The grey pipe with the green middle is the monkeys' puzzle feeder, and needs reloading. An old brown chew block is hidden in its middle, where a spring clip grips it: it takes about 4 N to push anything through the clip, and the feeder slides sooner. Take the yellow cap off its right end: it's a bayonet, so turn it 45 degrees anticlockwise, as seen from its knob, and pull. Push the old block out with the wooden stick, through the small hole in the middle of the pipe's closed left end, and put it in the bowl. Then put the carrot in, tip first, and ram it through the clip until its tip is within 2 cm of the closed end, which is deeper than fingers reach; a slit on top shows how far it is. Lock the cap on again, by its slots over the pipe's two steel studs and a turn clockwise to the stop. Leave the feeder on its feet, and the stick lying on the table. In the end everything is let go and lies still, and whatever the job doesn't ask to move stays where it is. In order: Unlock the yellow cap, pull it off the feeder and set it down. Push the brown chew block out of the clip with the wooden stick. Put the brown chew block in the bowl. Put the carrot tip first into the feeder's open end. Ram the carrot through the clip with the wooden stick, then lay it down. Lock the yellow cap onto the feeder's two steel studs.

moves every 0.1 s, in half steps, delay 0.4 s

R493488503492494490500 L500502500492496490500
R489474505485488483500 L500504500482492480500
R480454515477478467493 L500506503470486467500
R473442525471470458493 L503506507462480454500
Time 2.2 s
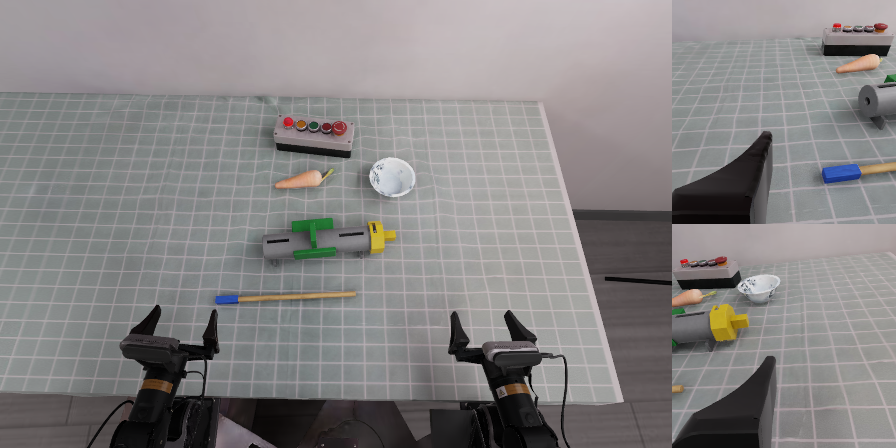C565 R565696294488530595599512508100 L426698293508533594600500492100

R469442537468464451492 L504508508458476449494
R468448546468462451495 L506508509458472449494
R467458555469458454494 L506510512458470449494
R465466561468454456500 L508512513457468450500
R458476568470450459494 L510514514457464453495
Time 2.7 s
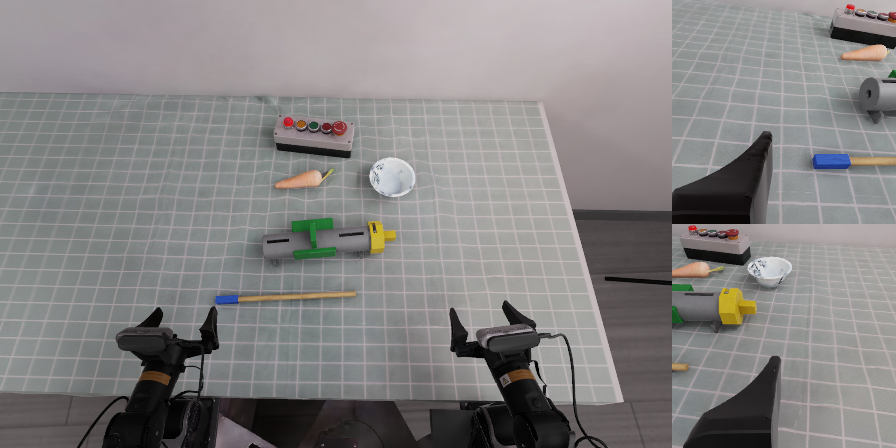C565 R560689296483547586598496522092 L426699293507550586598480503098

R457484572470450462495 L510514514456462455500
R456496577472450463493 L507516515455460459500
R452504579471448465495 L506518516456462462500
R450518579471446468494 L509520516456460465495
R448528581473444469500 L512520518456456465495
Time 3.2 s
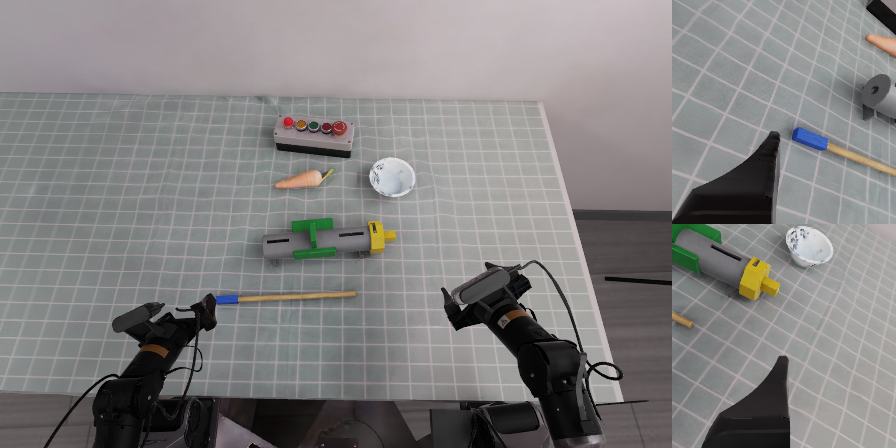C565 R553682309477571567581476553082 L428701295510571570582455535089

R448544578472442471494 L512522518456452465495
R447550576474440475495 L512526518454454468500
R447564573473438476494 L515528517453454470500
R446574567473438479500 L515530517453452472500
R443584560473438483494 L513532516454450475494
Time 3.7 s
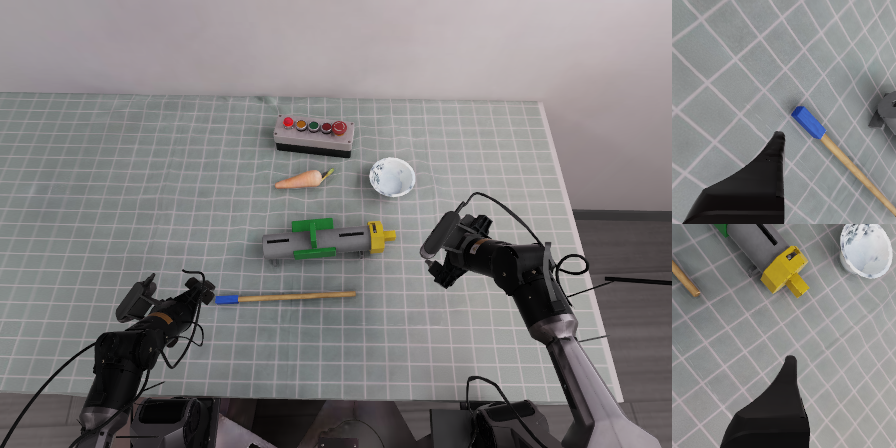C565 R543687325475588540550477583072 L429704299511587549555454569084

R443592553471438485495 L513534516453448477494
R454582538476448488495 L514536515452448479495
R464568524481458492500 L515536513452448481500
R480538508488476496500 L513532509460456484500
R489514502494486498500 L511526505466464489500
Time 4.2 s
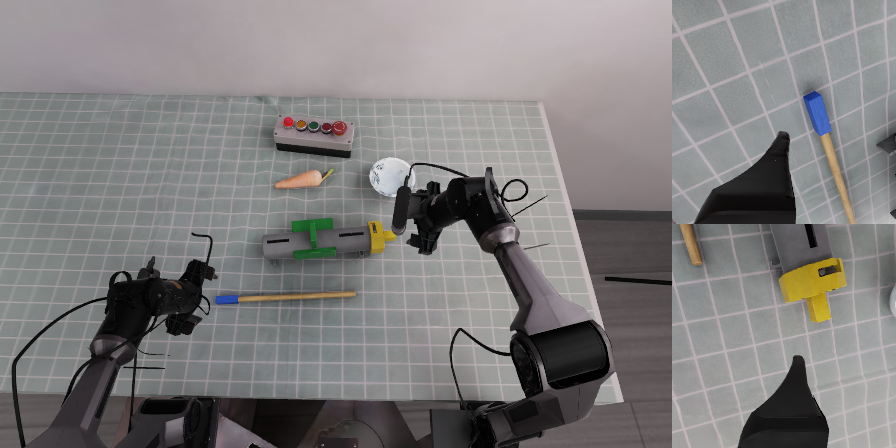C565 R533703340477597512509490599062 L432710303516596523523474594078

R494502498497494500500 L509514501480478494500
R494498498 L506506499489488495500
R494500498 L504502498495494497500
R494500498 L504502498495498497500
R494500498 L505502496
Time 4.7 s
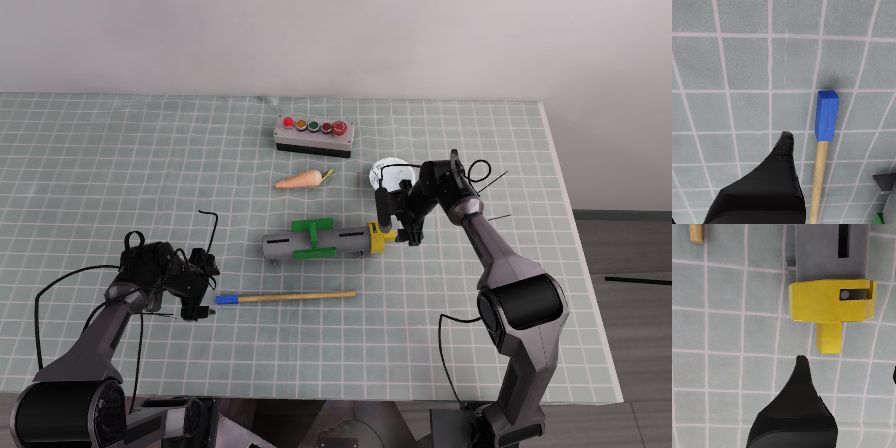C565 R529711343479598500491498600060 L433716307520598505494496600076

R497502498 L505502496
L504502498
hold
hold
hold
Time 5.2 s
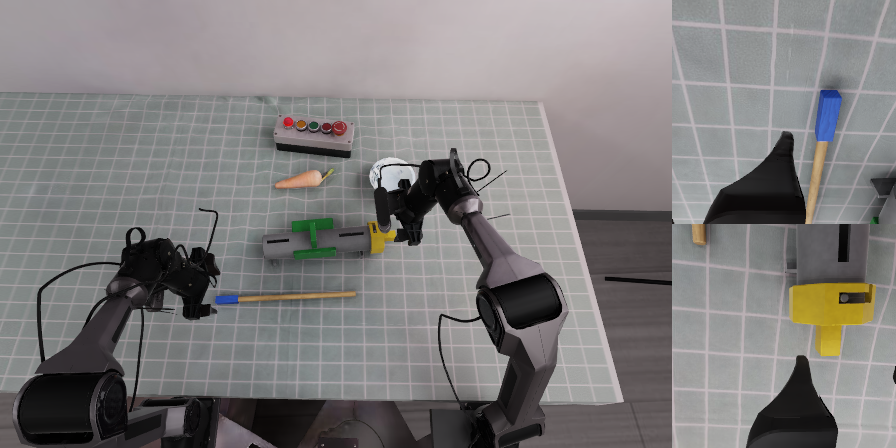C565 R528711343479598500490498599060 L433716307521598503493498600076

hold
R498512499
R496522499498500499500
R493540500497500498492 L507518500500500500478
R493554500494500498492 L516536501500500500478
R494544501497502498495 L513532502500500500489
R497536500498502499494 L516536501502500501487
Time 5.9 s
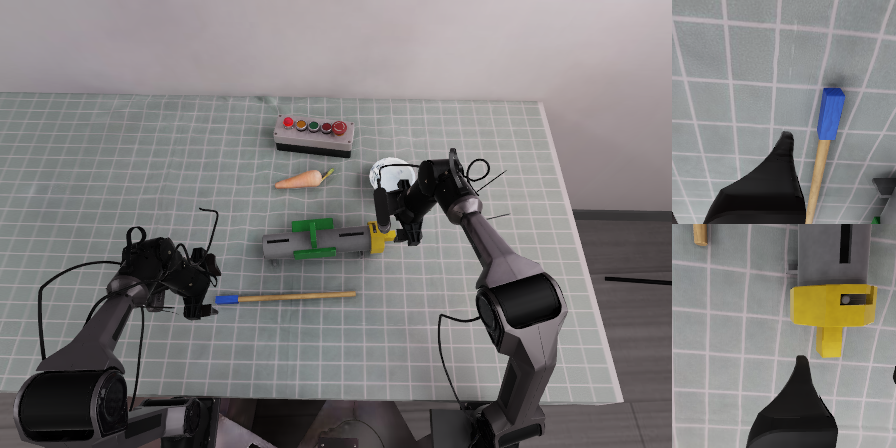C565 R528712342479598499490499599060 L434716307521598502493499600076

R497528500498502499494 L514536500502502501487
R497528500 L516538499502502501493
R497526500 L513534499
R497522500 L513528499
R497518500 L508522499
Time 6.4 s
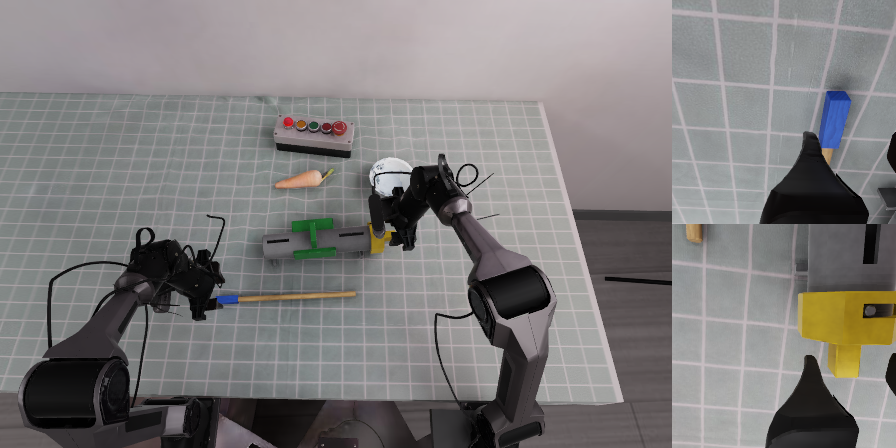C565 R527719342480598496489502599047 L436722307521598501492500600043

R500516500 L508520499
R500518500498502499500 L507520497
R500518500 L508522496
R498518499 L508522496
R499510502 L507516497
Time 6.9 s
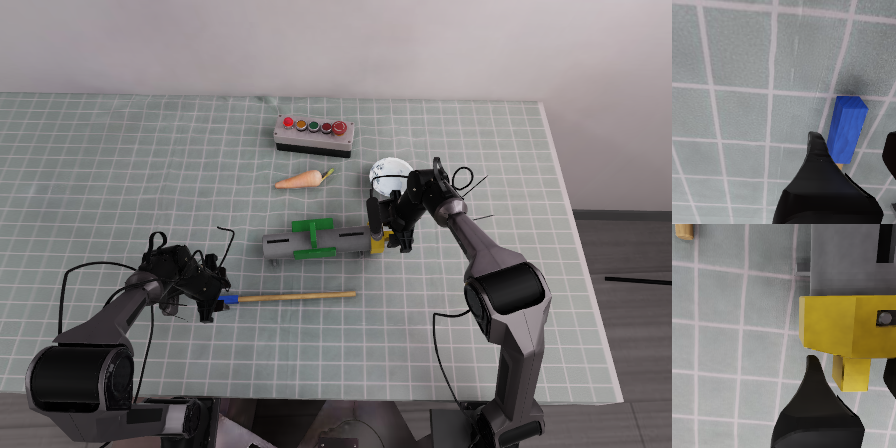C565 R526723342480598495489503599046 L437727307521598502492500600043

R499506502 L505508496
R500506500 L505504496
R500504500 L503504495
R502504501500502500460 L503504495500502500460
R502506501500502500460 L503504495500502500460
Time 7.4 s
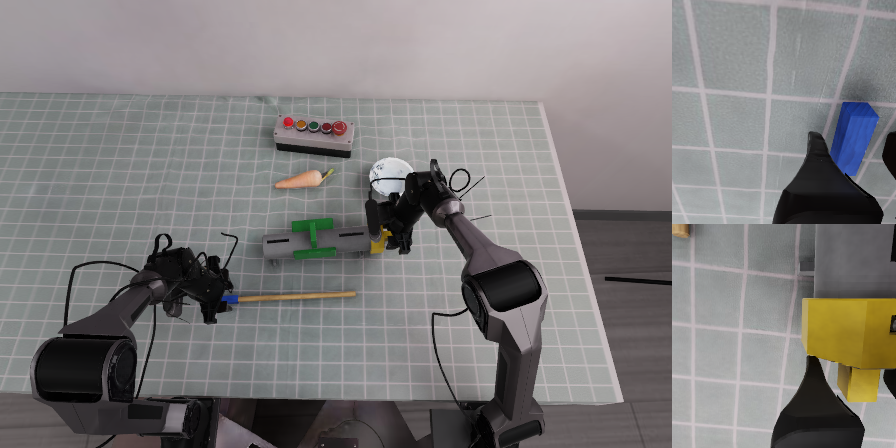C565 R526725342481598494489504599046 L438730307521598502491500600043

R502504501500502500468 L502504497500502500472
R501504498500500500483 L503502500500502500485
R501502498500500500483 L501502498500502500485
R503502500500500500483 L501502498500502500485
hold
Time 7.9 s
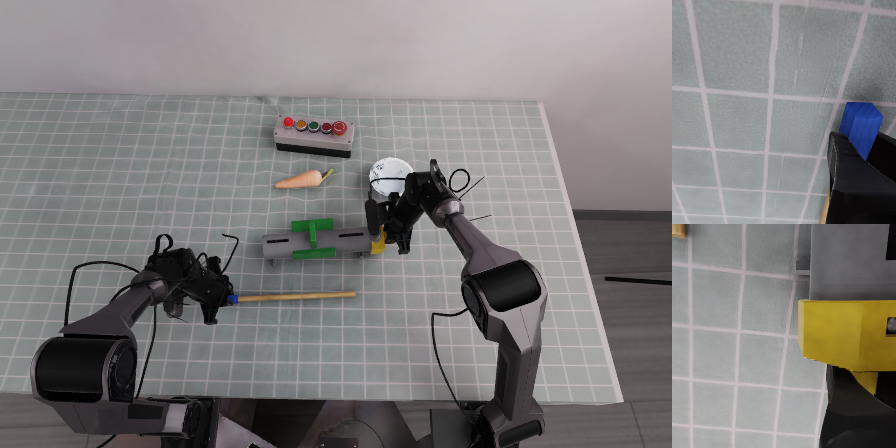C565 R526725342481598494489504599018 L438730307521598502491500600016

hold
hold
hold
R502502501514500500490 L492486497
R500502503530500502490 L485468497
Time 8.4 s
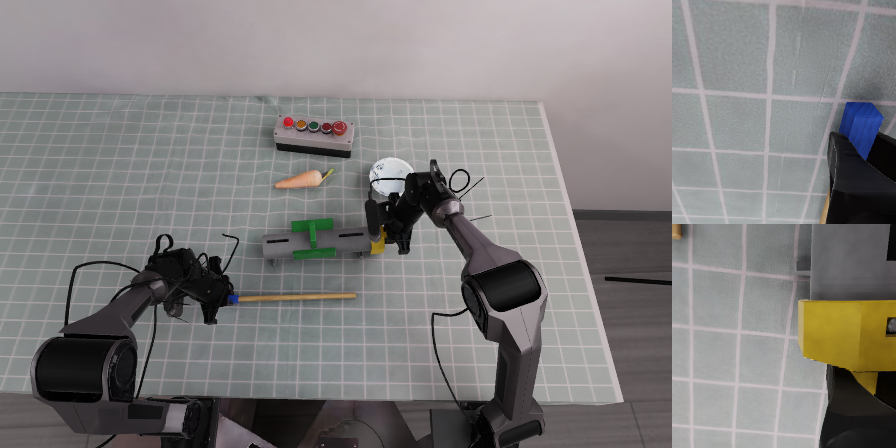C565 R526725342480598494489504599018 L438730307521598502493500600016

R499502504542500502490 L458454498504498501490
R500502507545498502490 L431444501509496501490
R501502506545496502490 L394454509518496503490
R501502506545496502490 L372468513522494503490
R501502506548496502490 L358478515525496503490
R501502506547498503490 L358482515525496503490
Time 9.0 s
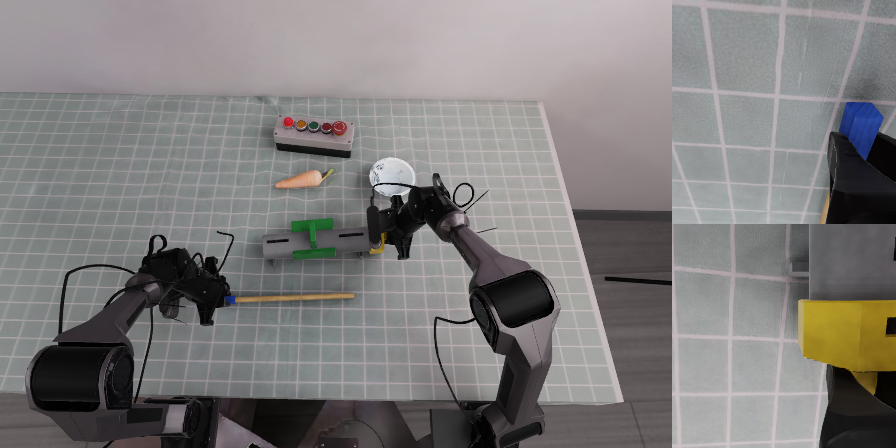C565 R525725343478597514493484598018 L434726306522597503491499600016

R501500506546498500490 L357482517519498504490
R501500506546500500490 L353482515514500505490
R499500504545498502490 L353484512508500503490
R498500503544498504490 L356484507
R499502502529498503490 L377484516
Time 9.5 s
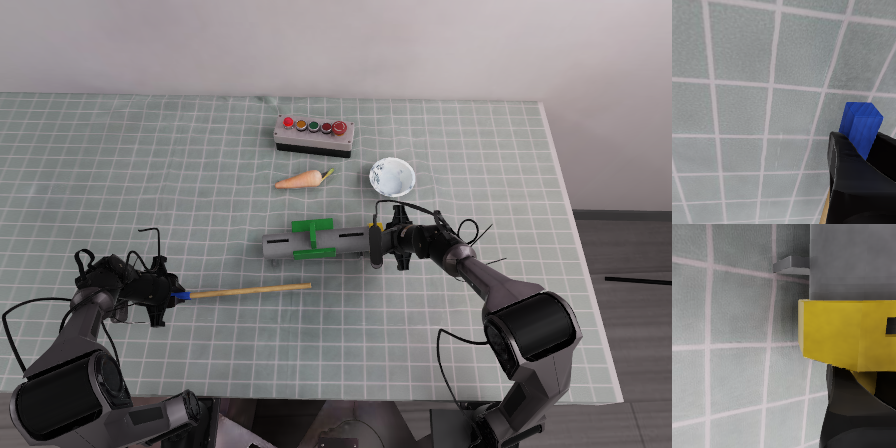C565 R525725344475586544493453588018 L407722308521596517487485598015

R498502499514496500490 L395484522
R496504499 L433488541
R496504499 L463490553
R507504500 L484490562
R520502502 L495490570
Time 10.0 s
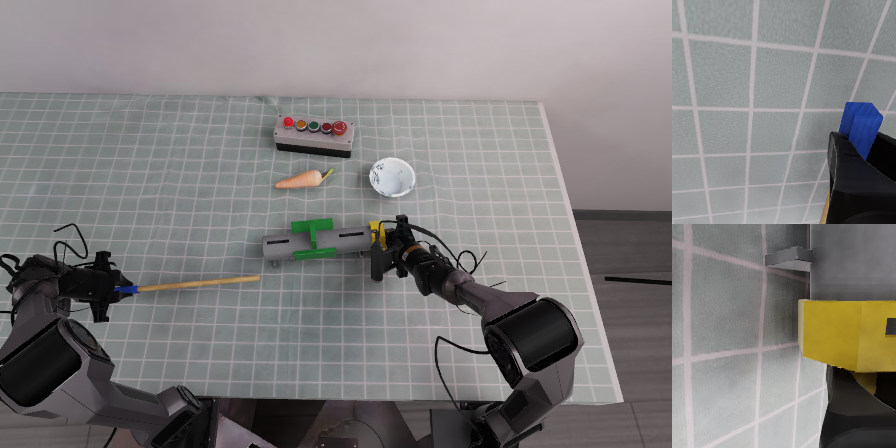C565 R526724345474571565494431572018 L380721312520596521487482597015

R532502503 L497490557
R541500504 L496490544
R547498503 L494490523
R552494502 L492490509
R538494502 L493490500
